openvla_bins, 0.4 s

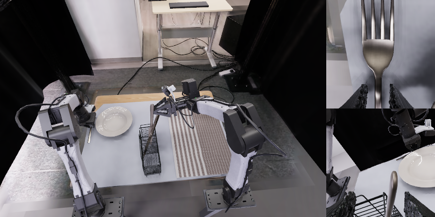R -34 6 764, -97 24 2, -8 -40 91, 50. L -420 101 955, 1 59 81, 100 -7 4, 25. Camera 815, -1 -63 -78

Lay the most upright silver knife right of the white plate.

124 128 129 128 129 129 140 130 108 102 128 128 127 69
